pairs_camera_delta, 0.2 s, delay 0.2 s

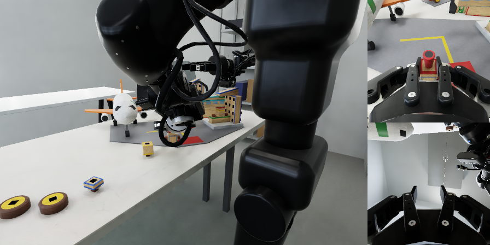R 16 -196 732, -83 21 -51, 55 26 -79, 48. L -42 24 737, -16 22 96, 98 -6 18, 31. Camera 296, 0 -96 -29

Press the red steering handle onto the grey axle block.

R: position x=+0 y=-1 z=+0 rotation rx=+0.0 ry=+0.0 rz=+0.1 grip=-1 | L: position x=+1 y=+0 z=+0 rotation rx=-0.1 ry=+0.1 rz=+0.0 grip=+21
